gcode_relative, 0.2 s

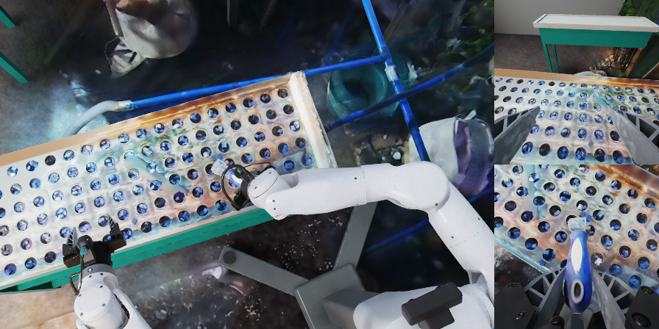R 468 206 147, 34 13 -93, 39 -92 2, 30. L 501 589 265, 82 -1 -57, -1 -100 0, 83. Camera 251 293 1465, 20 -8 -98, -39 -92 0

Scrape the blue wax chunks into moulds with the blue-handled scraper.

T1 G91 G1 X-0.4 Y0.5 Z-4.4 A0.0 B0.0 C0.0 S0.0
